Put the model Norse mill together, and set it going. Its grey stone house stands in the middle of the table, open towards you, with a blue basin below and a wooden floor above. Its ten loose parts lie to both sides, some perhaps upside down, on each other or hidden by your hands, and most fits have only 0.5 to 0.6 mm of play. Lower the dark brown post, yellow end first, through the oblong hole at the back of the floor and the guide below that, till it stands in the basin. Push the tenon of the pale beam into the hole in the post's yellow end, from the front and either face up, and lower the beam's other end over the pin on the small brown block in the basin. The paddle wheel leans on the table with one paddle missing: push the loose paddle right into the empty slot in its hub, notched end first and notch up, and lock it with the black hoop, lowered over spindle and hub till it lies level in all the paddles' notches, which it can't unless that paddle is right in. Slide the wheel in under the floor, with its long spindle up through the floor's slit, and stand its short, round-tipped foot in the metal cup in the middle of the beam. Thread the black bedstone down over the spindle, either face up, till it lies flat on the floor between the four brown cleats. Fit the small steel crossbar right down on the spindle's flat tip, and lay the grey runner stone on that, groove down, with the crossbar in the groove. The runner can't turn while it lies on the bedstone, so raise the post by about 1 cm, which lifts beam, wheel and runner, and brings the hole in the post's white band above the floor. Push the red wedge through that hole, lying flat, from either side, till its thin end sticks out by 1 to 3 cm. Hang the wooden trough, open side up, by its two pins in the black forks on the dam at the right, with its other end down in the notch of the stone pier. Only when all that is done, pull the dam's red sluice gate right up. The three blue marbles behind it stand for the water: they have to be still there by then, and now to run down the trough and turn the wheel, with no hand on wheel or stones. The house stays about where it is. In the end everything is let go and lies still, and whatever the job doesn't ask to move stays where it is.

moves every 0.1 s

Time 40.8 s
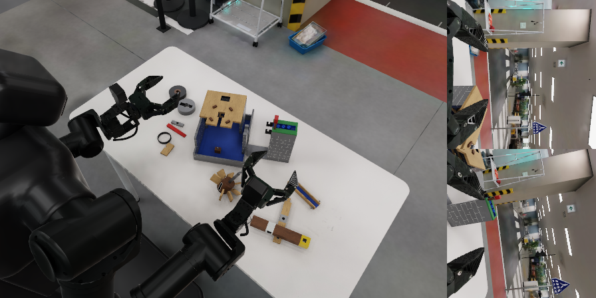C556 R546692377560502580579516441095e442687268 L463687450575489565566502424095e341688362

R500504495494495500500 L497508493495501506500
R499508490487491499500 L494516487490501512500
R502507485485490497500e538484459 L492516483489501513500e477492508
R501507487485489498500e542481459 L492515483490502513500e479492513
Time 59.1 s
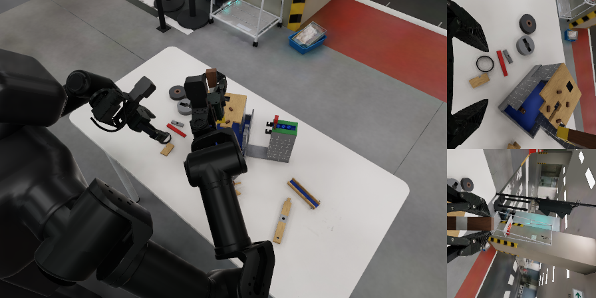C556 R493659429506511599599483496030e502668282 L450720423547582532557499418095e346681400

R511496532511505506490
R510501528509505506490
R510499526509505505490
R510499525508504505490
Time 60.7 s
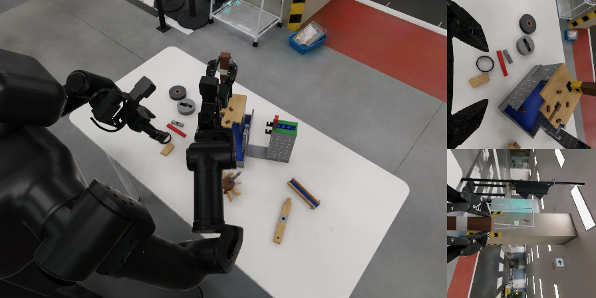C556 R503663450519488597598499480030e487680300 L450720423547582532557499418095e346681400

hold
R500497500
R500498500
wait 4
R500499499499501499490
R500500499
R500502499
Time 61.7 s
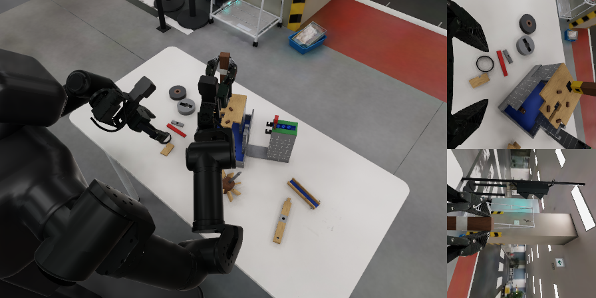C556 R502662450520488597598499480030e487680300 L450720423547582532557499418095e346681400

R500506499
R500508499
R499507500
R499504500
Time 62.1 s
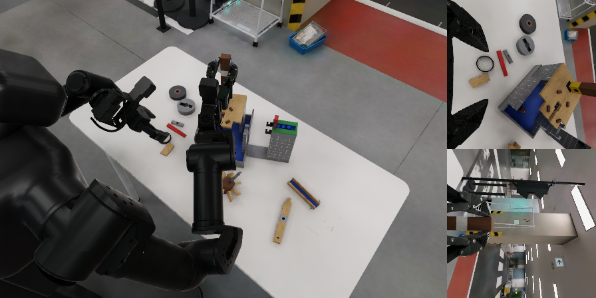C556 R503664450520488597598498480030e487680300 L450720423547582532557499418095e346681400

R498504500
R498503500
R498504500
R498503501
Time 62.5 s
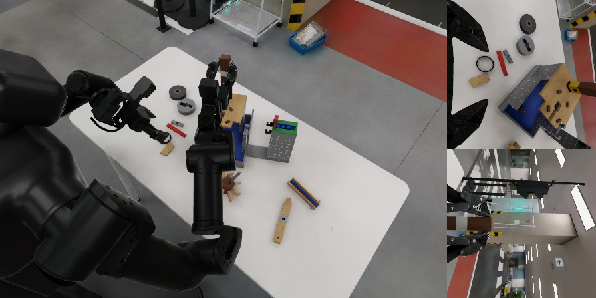C556 R503664450520488597598498480030e487680300 L450720423547582532557499418095e346681400

R499503501
R499502500e505497499
R499502499e505497499
R500502499
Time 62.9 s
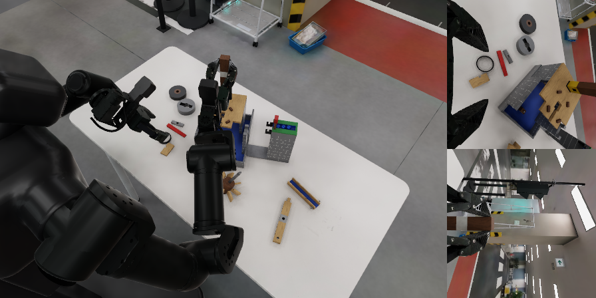C556 R502665450519488597598499480030e488680300 L450720423547582532557499418095e346681400

R500502500
R499502500
R499503500
R500503501
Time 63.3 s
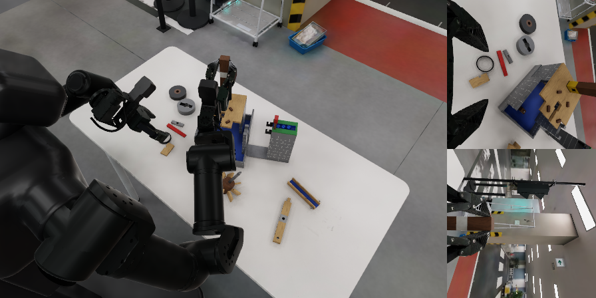C556 R502666450520488597598499480030e488680300 L450720423547582532557499418095e346681400

R500503501
R499502501
R499504500
R499507500
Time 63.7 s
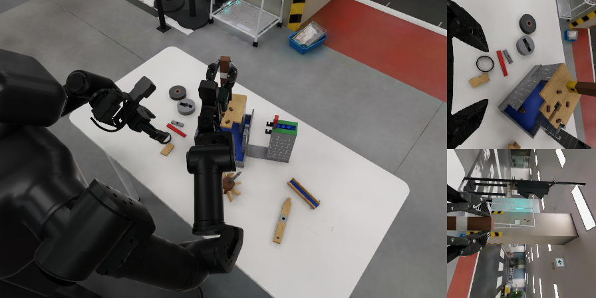C556 R502666450520488597598498480030e487680300 L450720423547582532557499418095e346681400

R500509500
R500511500
R500510500
R500508500
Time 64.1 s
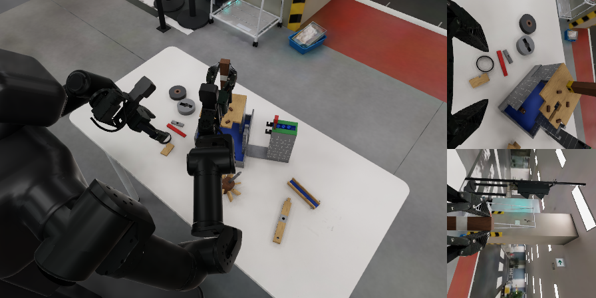C556 R502669450520488597598499480030e486680300 L450720423547582532557499418095e346681400

R500507500
R500508500
R500510500
R500510500
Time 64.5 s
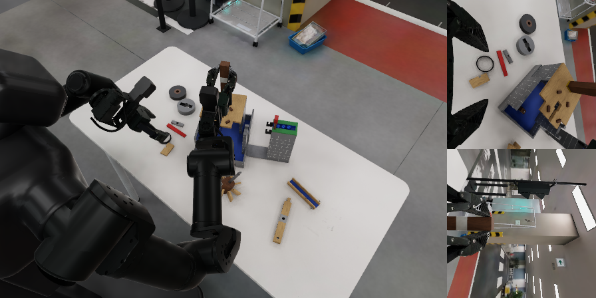C556 R503672450520488597598498480030e486681300 L450720423547582532557499418095e346681400

R500510499
R500507499
R500508500
R500509500e503498500
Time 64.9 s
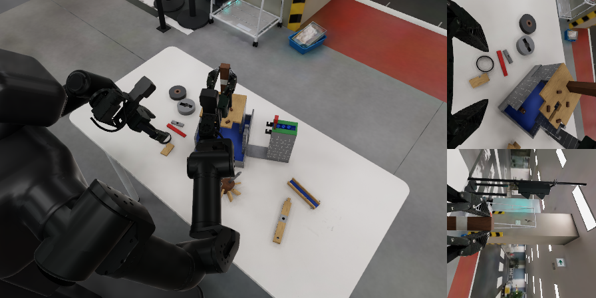C556 R503674450520488597598499480030e485681300 L450720423547582532557499418095e346681400

R500510500e503498500
R499509500
R499509500
R500506500
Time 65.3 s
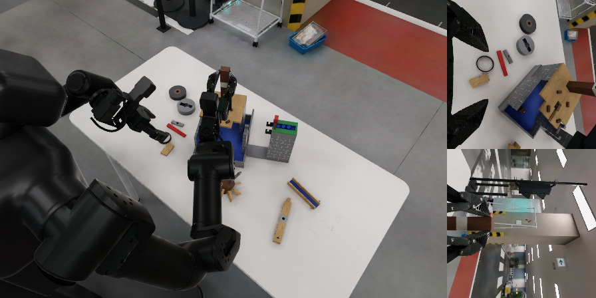C556 R502677450520488597598498480030e485681301 L450720423547582532557499418095e346681400

R500507500
R500508500
R500510500
R500510500
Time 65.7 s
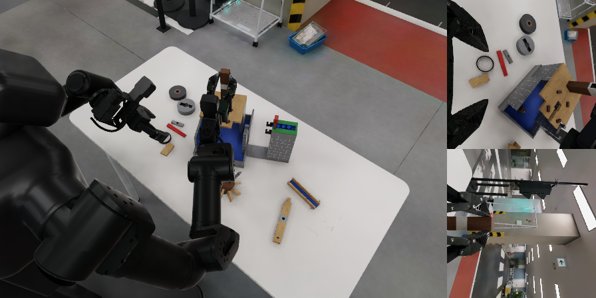C556 R503679450520488597598498480030e485681301 L450720423547582532557499418095e346681400

R500510499
R500507499
R500508500
R500509500
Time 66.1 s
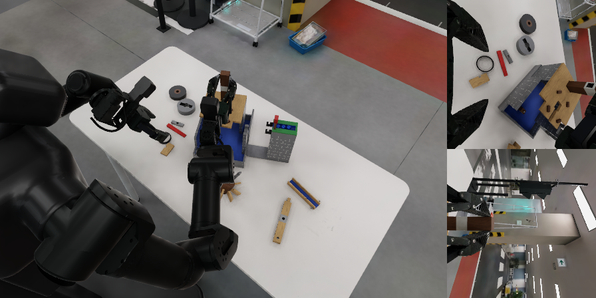C556 R503682450520488597598498480030e484681301 L450720423547582532557499418095e346681400

R500510500e503498501
R499510499e503498501
R499509500
R500507500
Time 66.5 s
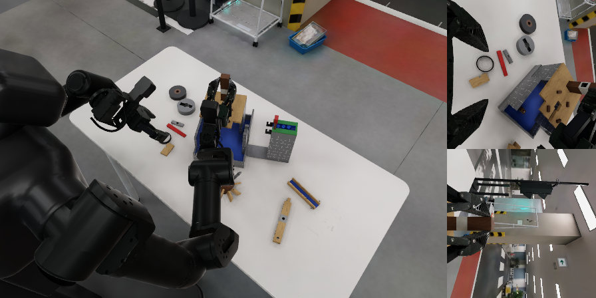C556 R502685450520488597598499480030e484681302 L450720423547582532557499418095e346681400

R500505500
R500503500
R500503500
R500503500
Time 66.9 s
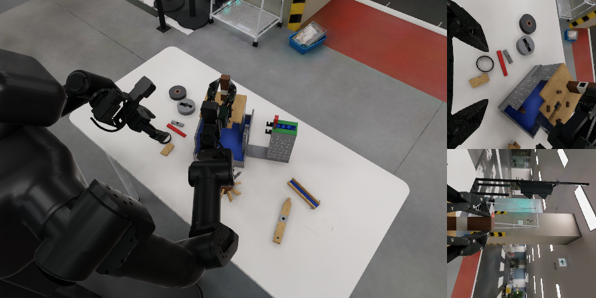C556 R502686450520488597598499480030e484681302 L450720423547582532557499418095e346681400

R499503500
R499503500
R500502500e505497501
R500502500e506497501
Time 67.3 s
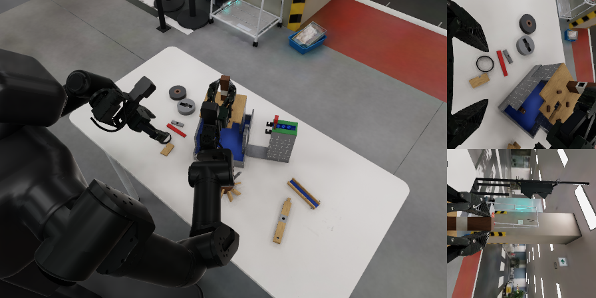C556 R502686450520488597598499480030e485681302 L450720423547582532557499418095e346681400

R499502500
R500503500
R500503500
R500502500
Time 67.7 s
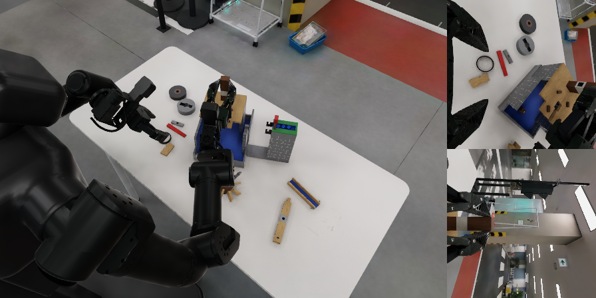C556 R502687450520488597598498480030e485681303 L450720423547582532557499418095e346681400

R500503500
R500503500
R500503500
R500503500
R500503500
R500503500
R500503500
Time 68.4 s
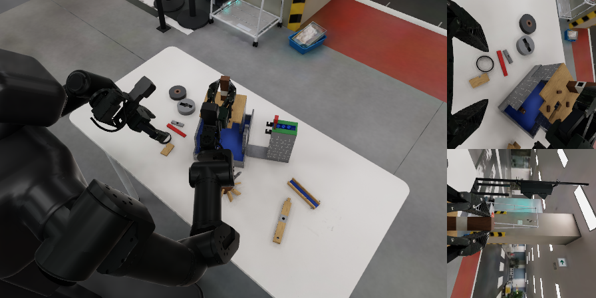C556 R502687450520487597598498480030e485681303 L450720423547582532557499418095e346681400

R500500500
hold
hold
hold
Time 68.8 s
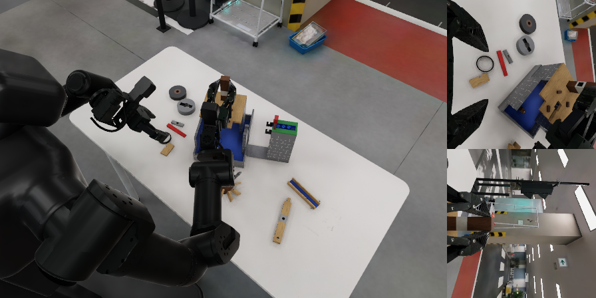C556 R502687450520488597598499480030e485680303 L450720423547582532557499418095e346681400

hold
R500498500
R500495500
R500495500
R500496500
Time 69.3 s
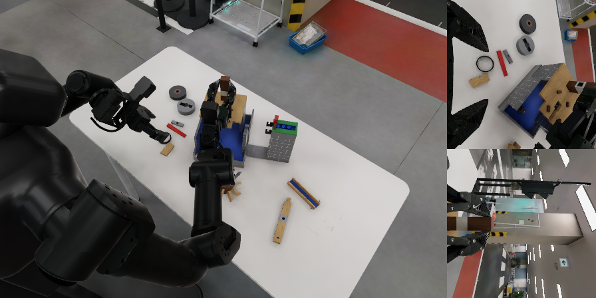C556 R502687450520489597598498480030e486680302 L450720423547582532557499418095e346681400

R500496500
R500496500
R500496500
R500496500
R500496500
R500496500
R501496500
R501497500501500501490
R501501500
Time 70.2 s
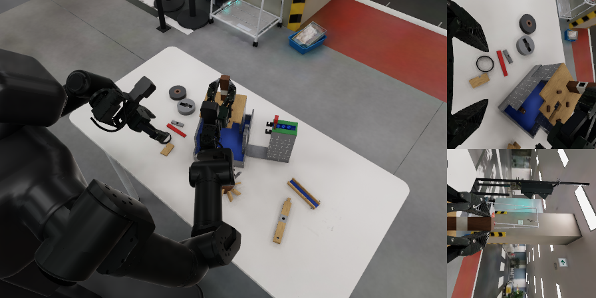C556 R502686450520488597598499480030e486680302 L450720423547582532557499418095e346681400

hold
R501502501
R501503500
R500503500
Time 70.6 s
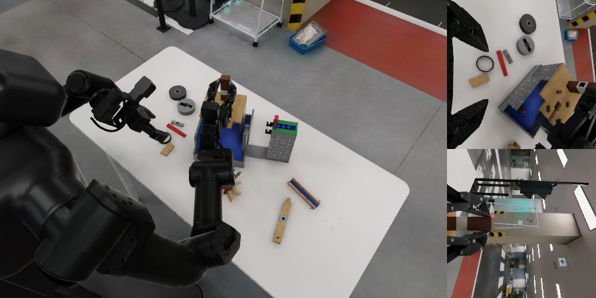C556 R503686450520488597598499480030e486680302 L450720423547582532557499418095e346681400

R500503501
R500503501
R501503500
R501503499
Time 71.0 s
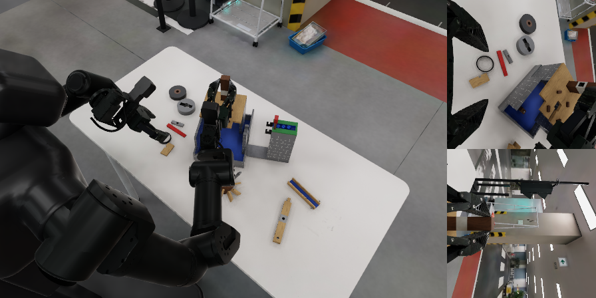C556 R503686450520488597598499480030e486680303 L450720423547582532557499418095e346681400

R501503499e505497500
R500502499e505497500
R499503500
R499503500
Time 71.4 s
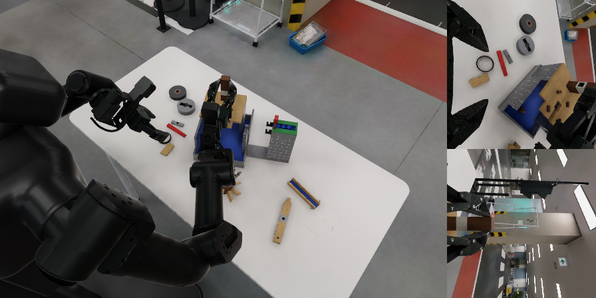C556 R503687450520488597598499480030e486680303 L450720423547582532557499418095e346681400

R500504500
R500504500
R500503500
R500503500
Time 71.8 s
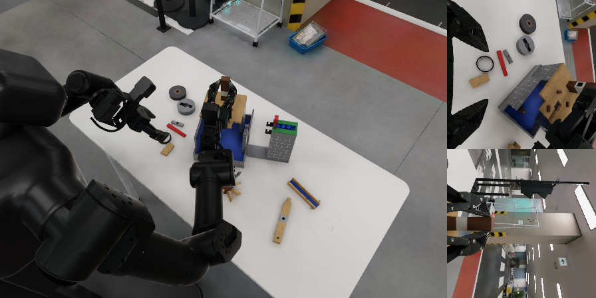C556 R503687450520488597598499480030e486680303 L450720423547582532557499418095e346681400

R500503500
R500503500
R500503500
R500502499
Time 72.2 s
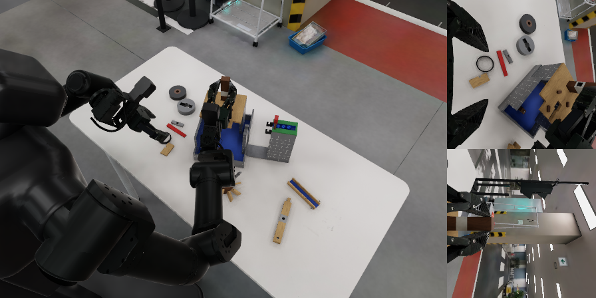C556 R503688450520488597598499480030e486680303 L450720423547582532557499418095e346681400

R500502499
R500502500
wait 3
R500501499
R500501499501499500490
R500502499
R500504500
R500505500
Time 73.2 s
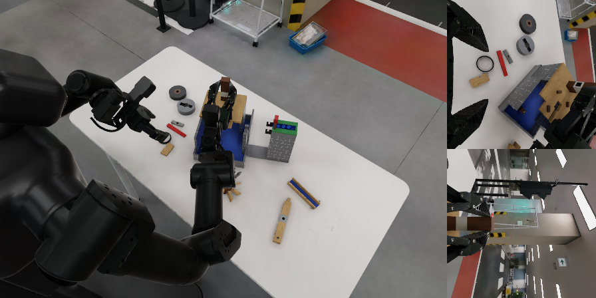C556 R503689450519487597598500481030e486680304 L450720423547582532557499418095e346681400

R500506500
R500504500
R500504500
R500505500
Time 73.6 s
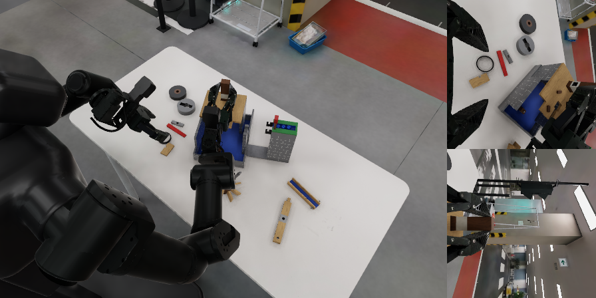C556 R503691450519487597598500481030e485680304 L450720423547582532557499418095e346681400

R500506500
R500506500
R499506500e502498503
R499504499e504498502
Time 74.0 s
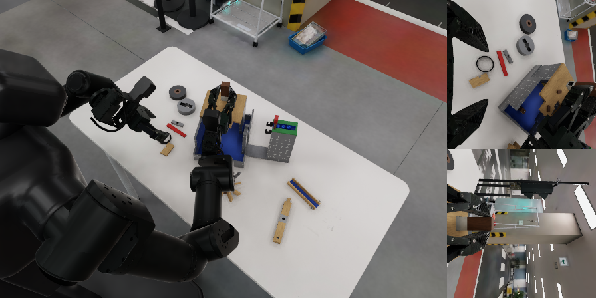C556 R503694450519487597598500480030e484680306 L450720423547582532557499418095e346681400

R499504500
R500505500
R500506500
R500505500
